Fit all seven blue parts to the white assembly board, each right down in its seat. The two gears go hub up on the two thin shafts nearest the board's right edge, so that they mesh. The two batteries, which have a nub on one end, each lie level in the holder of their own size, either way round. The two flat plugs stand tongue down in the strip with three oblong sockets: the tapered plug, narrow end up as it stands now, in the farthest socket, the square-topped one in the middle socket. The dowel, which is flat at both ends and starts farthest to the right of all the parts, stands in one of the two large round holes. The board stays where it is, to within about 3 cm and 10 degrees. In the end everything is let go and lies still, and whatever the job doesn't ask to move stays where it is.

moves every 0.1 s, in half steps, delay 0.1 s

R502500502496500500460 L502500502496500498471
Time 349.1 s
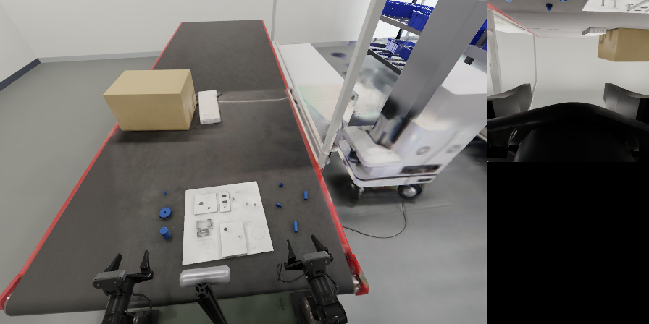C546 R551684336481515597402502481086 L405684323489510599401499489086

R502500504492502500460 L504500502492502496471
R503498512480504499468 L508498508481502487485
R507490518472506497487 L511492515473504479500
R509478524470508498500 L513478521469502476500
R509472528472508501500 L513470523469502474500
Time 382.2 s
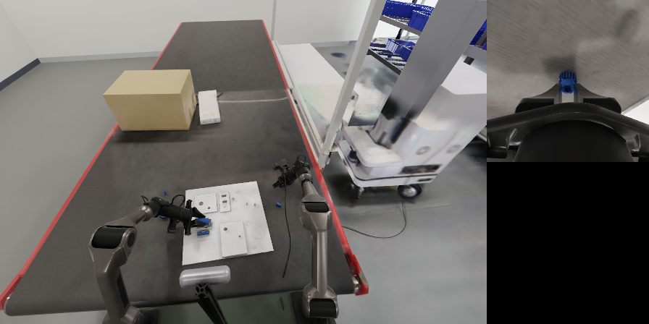C546 R551726430477593529418498443014 L455718371570571509513500401031

L508504500
L510502501
L510504497500500492490
L508506494501502486490
L508506492501502478490
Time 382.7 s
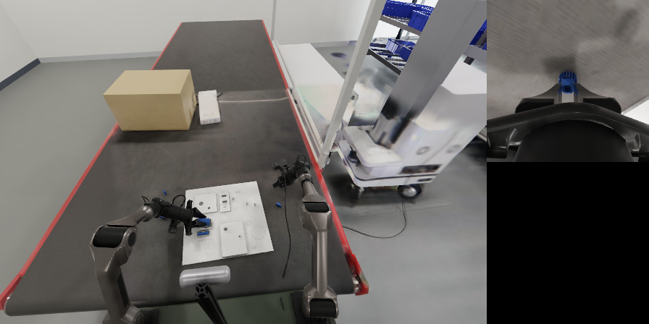C546 R551726430477593529418498443014 L457719371572569509513500401031

L509504490499504474490
L507502488499504472490
L507500486499506474490
L505500490501504482490
L502500496500502492490
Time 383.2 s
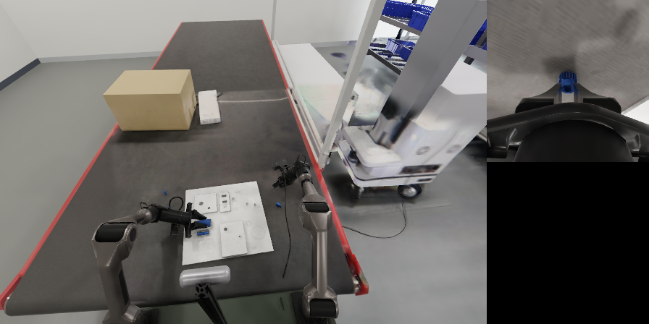C546 R551726430477593529418498443014 L457720371581558510513500401031

L500504500500500498490
L498506502
L500504502
L500504500
L500504500
L500504500
L500506500
L500504500
L500504500
L500504500
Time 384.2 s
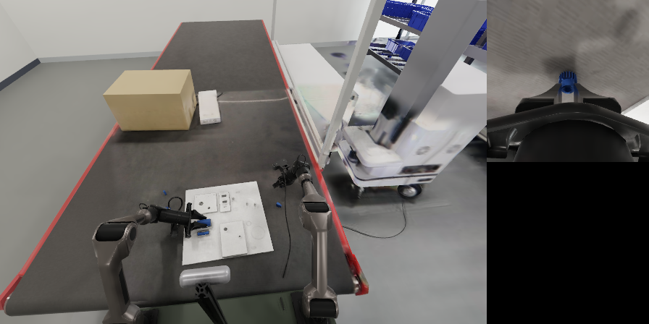C546 R551726430477593529418498443014 L457720372582556510513500401031

L500504500
L500504500
R500496500 L500502500500500502514
R500492500 L500500500500500500511
R500488500 L498500500500498500508
R500484500 L500502496
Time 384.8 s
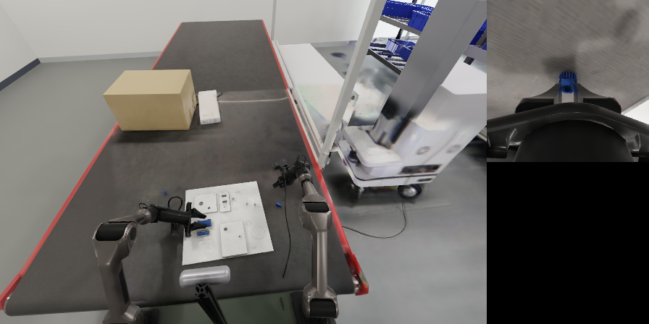C546 R551726430477593529418498443014 L456720372582556511513500401042

R500478500 L500492494
R500474500 L500482494
R500470500 L498468498502502502500
R502468498 L494452500506506502500
R498466496 L483448509518516507500
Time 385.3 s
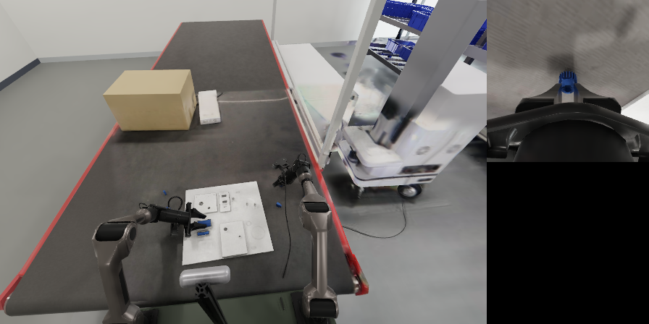C546 R550724430476593529418497442014 L456720372581558511513500401042

R496464494502498500490 L477448517528524509500
R492464492 L471456519533530514500
R491468489 L469464518537534514500
R487478485504496500490 L469470518537536516500
R485484485 L467476520537536516500
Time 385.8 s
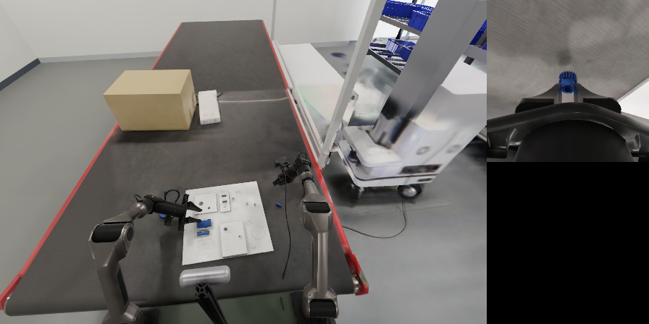C546 R550720428476593529419497442014 L449714378577564509494522403042

R483484487506496502490 L467480520535534516500
R483484489506496504490 L465480522537534516500
R481484489508496504490 L465480522537534516500
R481484489508496502490 L465478524537532516500
R481484489508496502490 L467478524537532516500
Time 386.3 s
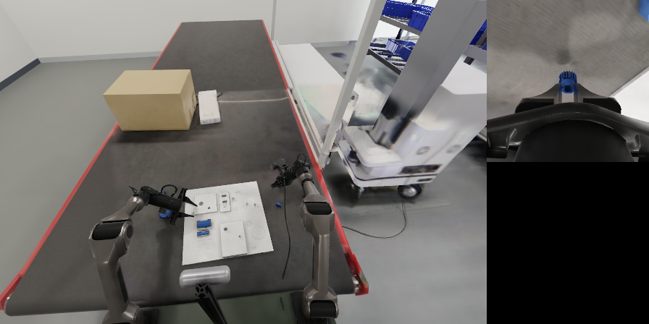C546 R546720425474592530420497440014 L442713384571570509469542415042

R481484487506496502490 L467476524537534516500
R479486487506496504490 L467476522539534516500
R479486485506496504490 L467474522539536516500
R479488485506496504490 L467474522537536516500
R477488485508496504490 L465472524537534518500
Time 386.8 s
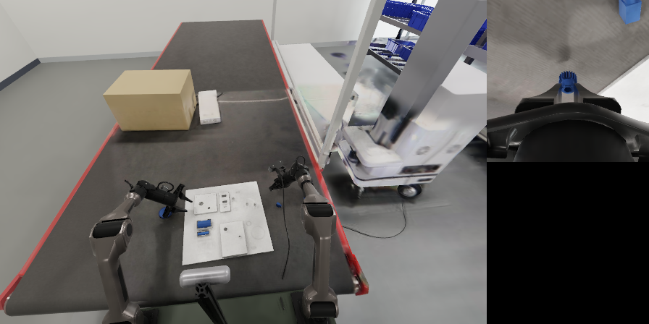C546 R543719422471590531422496438014 L435713390565575512449555434042

R477488485508496504490 L465472524537534518500
R477488485508496504490 L465470524539534518500
R475490483506496504490 L467470524539536518500
R475490481506496504490 L467468524539536518500
R473490481506494504490 L465468524539536518500
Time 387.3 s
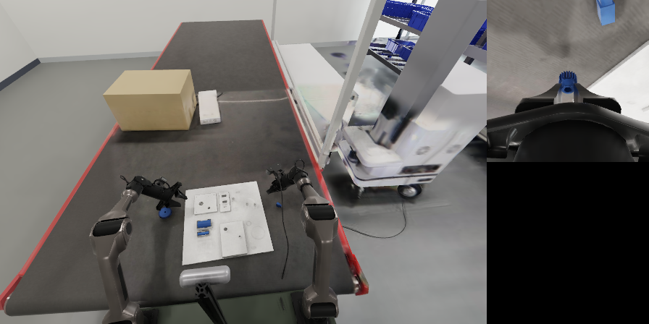C546 R538718417467588534424497435014 L427712397558579518428561465042

R473490481506494504490 L465468522539536518500
R473492479506494504490 L465466524539536518500
R473494479506496506490 L465464524541536518500
R471494476506496506490 L467464526541534518500
R469494476506496506490 L464462528543534518500
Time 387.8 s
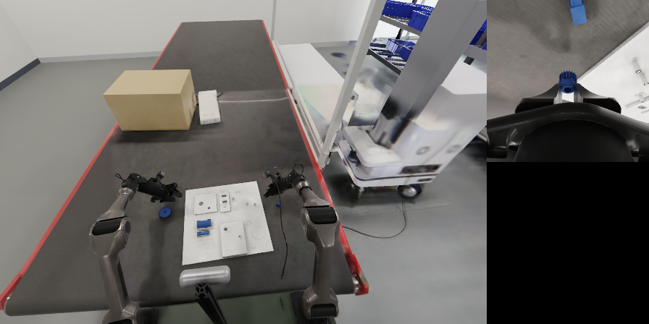C546 R533717412463586536426497433014 L420712402555580523418557498042

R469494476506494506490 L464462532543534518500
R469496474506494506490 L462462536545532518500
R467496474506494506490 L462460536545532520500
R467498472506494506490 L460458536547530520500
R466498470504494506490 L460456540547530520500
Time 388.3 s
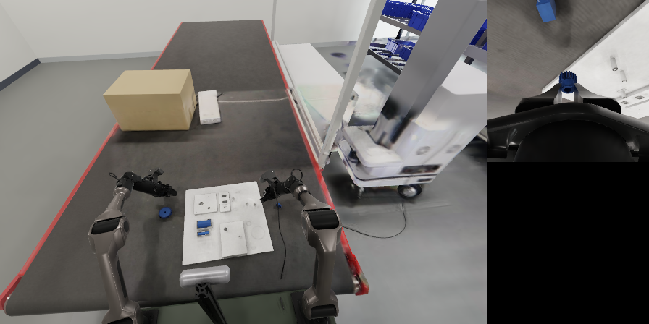C546 R527715407459583539429498430014 L413712407553580529416545531042

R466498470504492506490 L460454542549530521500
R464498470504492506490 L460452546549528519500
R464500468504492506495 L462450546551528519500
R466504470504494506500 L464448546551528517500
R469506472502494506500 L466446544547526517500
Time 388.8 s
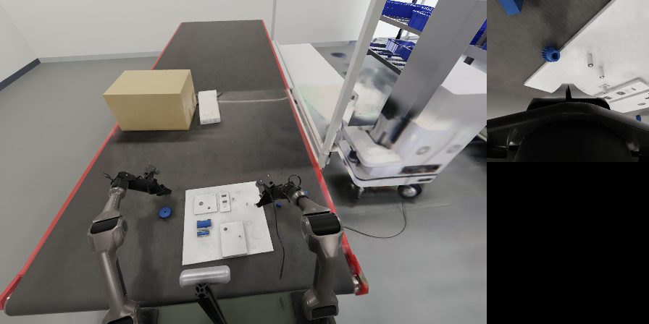C546 R521714401455579541431499427000 L405712413553577536423525559042

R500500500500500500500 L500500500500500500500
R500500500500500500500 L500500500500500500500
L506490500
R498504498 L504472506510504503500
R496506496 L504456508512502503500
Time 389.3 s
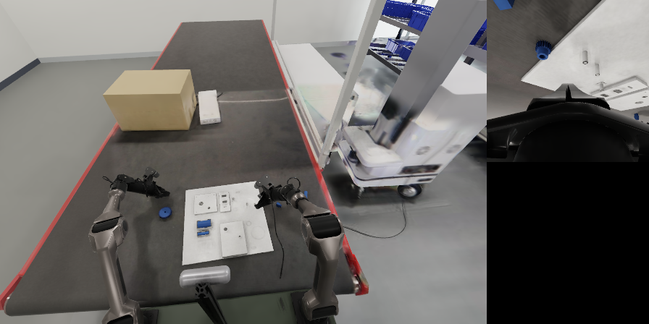C546 R520713401456578544431502428000 L403718413553577534425524561042

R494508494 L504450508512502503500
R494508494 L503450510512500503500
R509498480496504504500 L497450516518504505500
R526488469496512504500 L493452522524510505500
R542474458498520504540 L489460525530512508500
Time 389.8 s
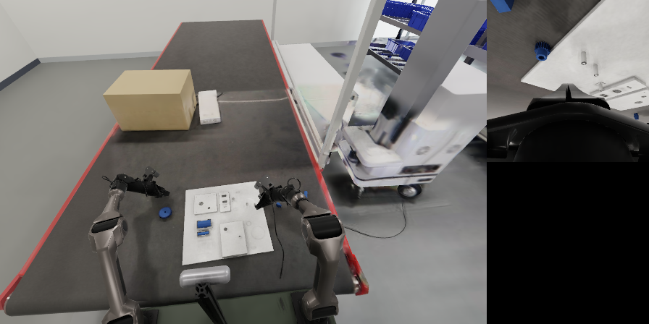C546 R521713400456578544430501428000 L402716414553577536426521564042

R554464455500526504540 L487468527530514508500
R550470463500524504538 L485476525526510505500
R552474461500524504518 L483478527526506505500
R556474457498526502505 L482480529524506505500
R552480461498524502500 L482482529524504505500
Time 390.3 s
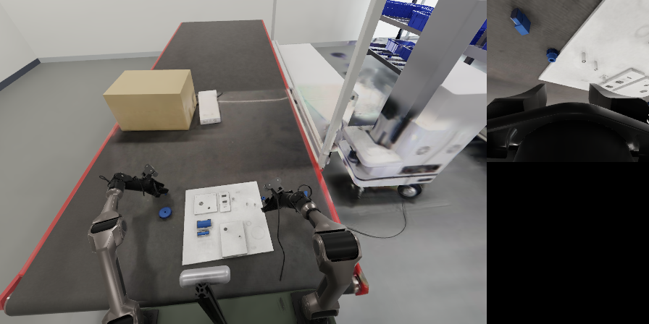C546 R531703389462576552419500441050 L401713416554573541434507575042

R550482465498524502500 L483482527522502503500
R546488468498520500500 L485480525520500503500
R544490472496520500500 L487480525518500503500
R539494478496518500500 L487480525516498503500
R531502486496512500500 L489480523514496501500
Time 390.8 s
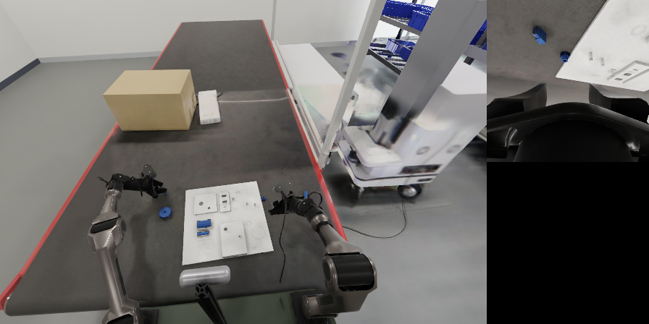C546 R539696382468575558412499453050 L399713418555571543439500579042

R525508489496510500500 L489480521512496501500
R522510491494508498500 L489480519512494501500
R520510491494508498500 L489480519510494501500
R520510493494508498500 L489480519510494501500
R518510493494508500500 L491480518510494499500
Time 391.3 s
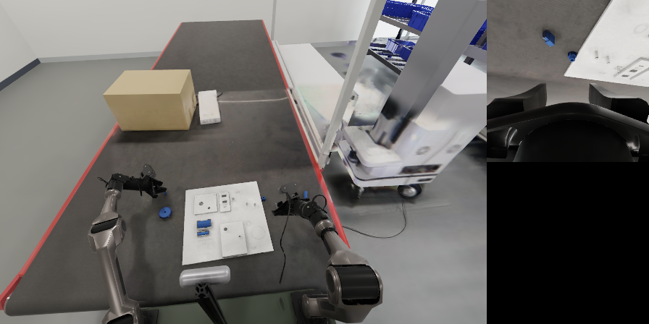C546 R543694379471575560409499458050 L399713419555571544440498580042

R518512493494508500500 L491482518510494501500
R518512493494508500500 L491482518510494501500
R514516499494506498500 L491484514508494500500
R512518503494504498500 L493486510506496500500
R510520505 L496490506
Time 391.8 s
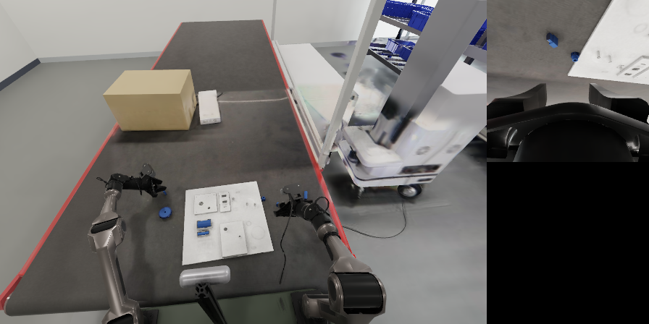C546 R545693377473575561408498461050 L398712420555569547438496579042

R508518504 L500492502
R508518506 L500492502
R508518506 L500494500
R508518506
R506514506
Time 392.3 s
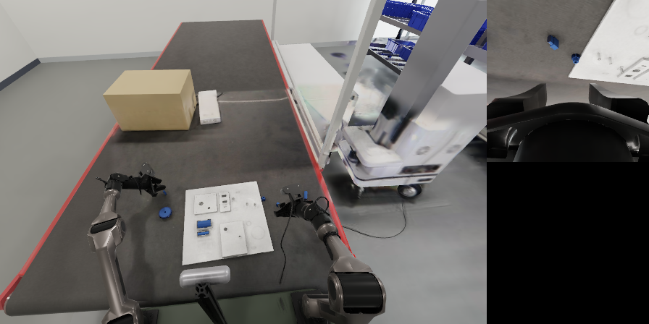C546 R545694377474576560408498461050 L398711421554569548438494578042

R504508506
R502502504
R502498504
R502496504
R500496502
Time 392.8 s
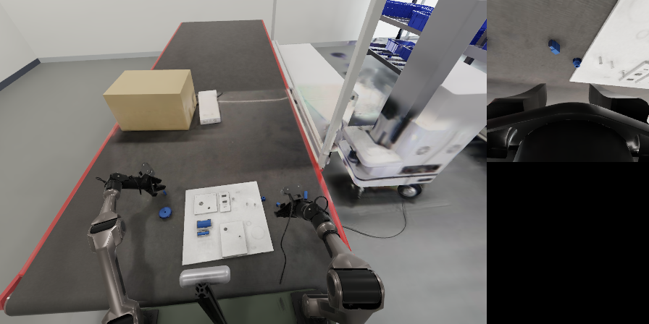C546 R546695378474577559408498462050 L398711421554569548438494578042

hold
R491502516498496498500 L502516498498500500500
R482508529494494496500 L504532498494500498500
R468518546490490493489 L504542498494500498500
R457524554484486493489 L504552498492500498500
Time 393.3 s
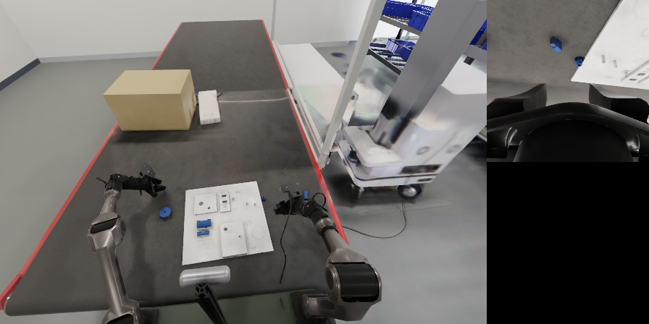C546 R544696383475578557408500461044 L398713421555569548438495578042

R451526558482484491495 L504560498492500498500
R449526557480484491500 L504564498494500500500
R453522556482484491500 L504548498
R455520554482484491500 L504530498
R457514550484486491500 L506516498
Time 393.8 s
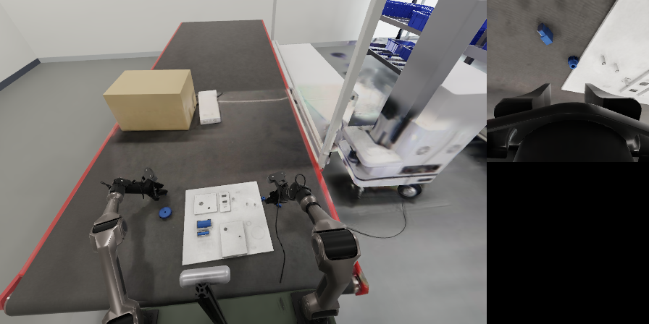C546 R535704397475586543413499451040 L397721421554570547437496577042

R460510542486486491500 L506512498
R473500525490490493500 L506512498
R477494517494492496500 L506510498
R479490515494492496500 L504504498
R479488517496492496500
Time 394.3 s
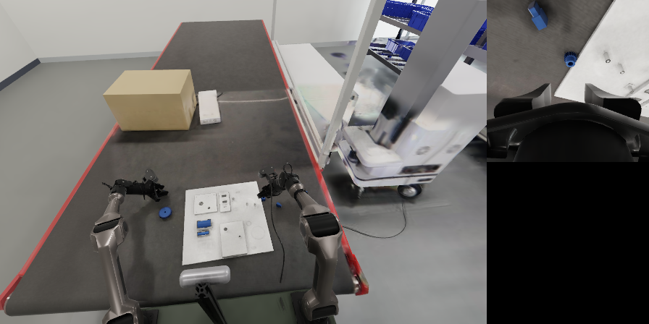C546 R529709405476591534416498446040 L398722421554570546437498578042

R483486511496492496500
R486486505498494498500
R488484501
R490484501500496498500
R490484501
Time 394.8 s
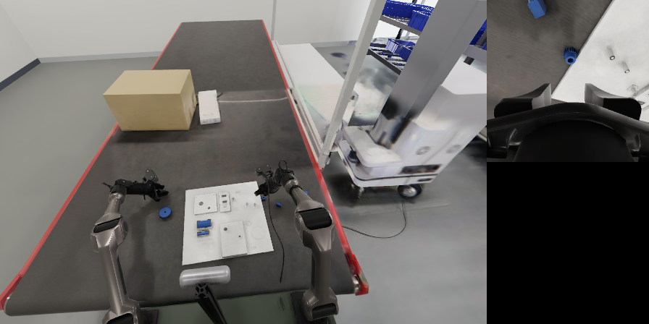C546 R527712409477592531417498444040 L398722421554570546437498578042

R490484501500494498500
R492478498
R494474494
R494470492
R494468492
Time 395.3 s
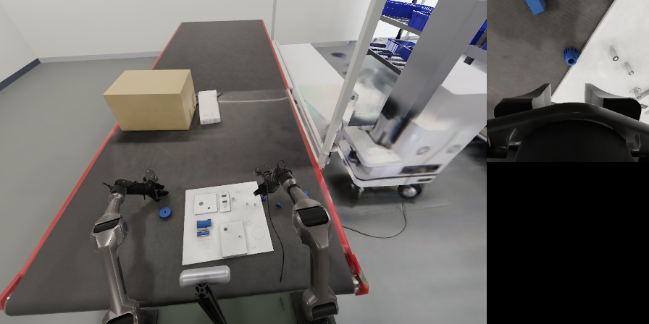C546 R526714410477593529417497444040 L398722421554570546437498578042

R494468492
R497468490
R496470492
R498474496
R500486496
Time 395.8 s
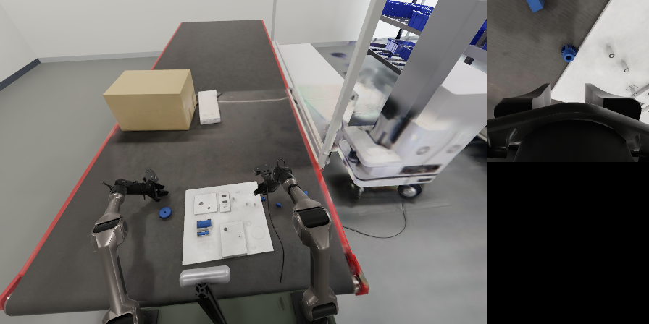C546 R526711409477593530418498443040 L398722421554570546437498578042

R500496498
hold
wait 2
R500518498 L498500500
R498534498 L496500500
R498546500 L496500500
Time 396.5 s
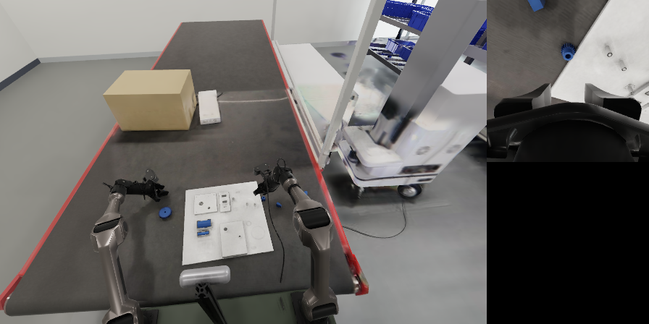C546 R526711409477593529419498442040 L398722420555570546437498578042

R496552504 L496502500498498498500
R496540506 L496502500
R498540506 L494502500
R498538506498502502500 L494502500
R498538504 L494502502
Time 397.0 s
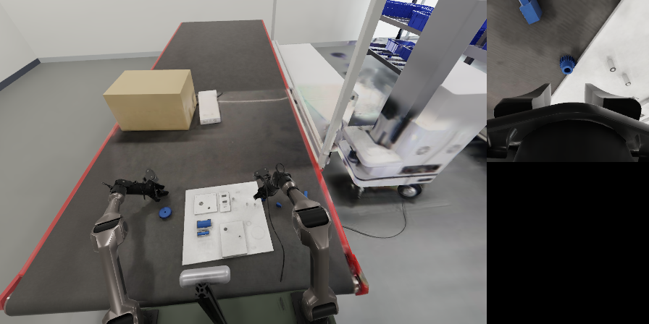C546 R526718408477593530419499441040 L398722420555570546437498578042

R498532504 L496502502
R498528504 L496504500
R498526504 L498504500
R498528504 L500504500
R498530504
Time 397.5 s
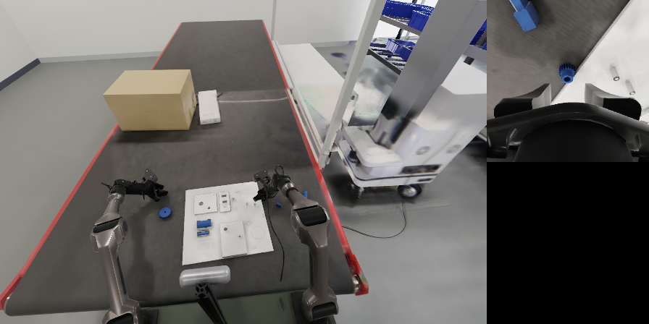C546 R526722408477593529419499441040 L398723420555570546437499577042

R498530504
R498526504
R498520502
R498514502
R498510502
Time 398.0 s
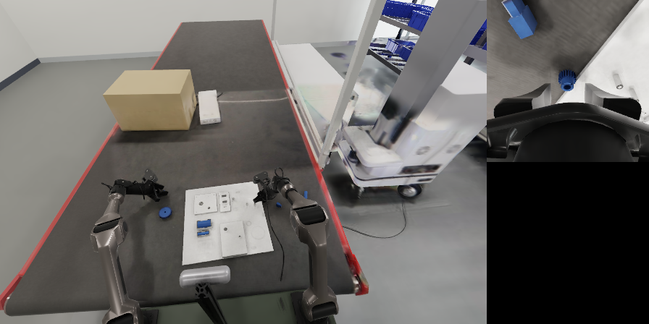C546 R526725408477593529419498441040 L398723420555570546436499577042

R500510502
R500510502
R500510502
R500506502
hold
hold
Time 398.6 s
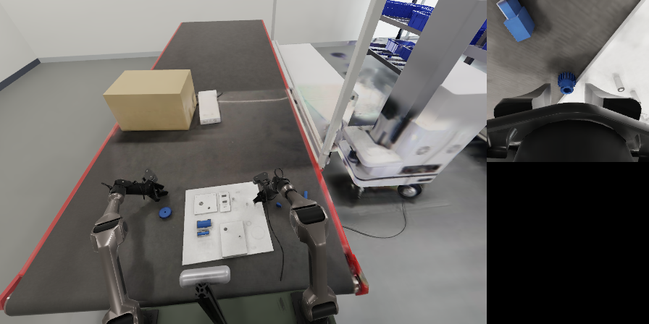C546 R525726408477593529419498442040 L398723420555570546437499577042

hold
hold
R500500500500500500461 L500500500500500502460
R500500500500500500461 L500500500500500502460
R500500500500500500477 L500500500500500500474
R500500500500500500487 L500500500502500500484
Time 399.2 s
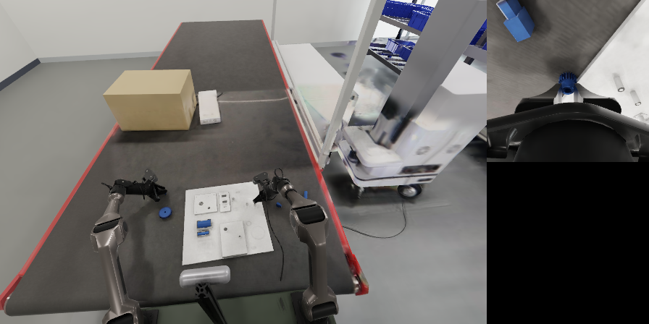C546 R525726408477593529419498442014 L398723420555570546436499577017

R500500500500500500487 L500500500500502502484
R500500500500500500487 L500500500500502502484
hold
hold
hold
